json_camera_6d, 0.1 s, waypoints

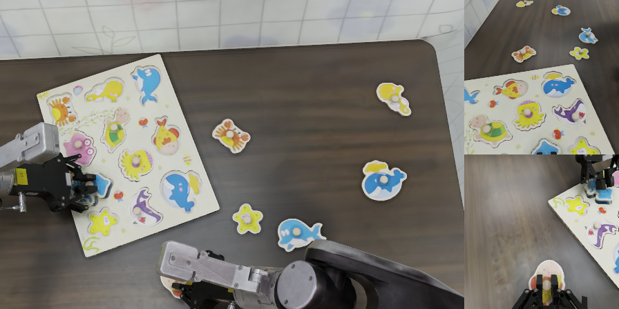R -72 187 924, -69 8 72, 23 -92 32, 11. L -228 46 982, 69 9 71, 20 93 -32, 11. Camera 978, 0 -32 -95
{"right": {"position": [-0.072, 0.187, 0.924], "rotation": [-0.691, -0.385, -0.612, 0.229, -0.920, 0.319], "gripper": 0.011}, "left": {"position": [-0.228, 0.046, 0.982], "rotation": [0.692, -0.361, -0.624, 0.200, 0.928, -0.315], "gripper": 0.011}}

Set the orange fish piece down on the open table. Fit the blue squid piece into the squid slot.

{"right": {"position": [-0.080, 0.194, 0.933], "rotation": [-0.698, -0.355, -0.622, 0.186, -0.928, 0.322], "gripper": 0.001}, "left": {"position": [-0.227, 0.045, 0.982], "rotation": [0.691, -0.361, -0.626, 0.200, 0.928, -0.314], "gripper": 0.001}}
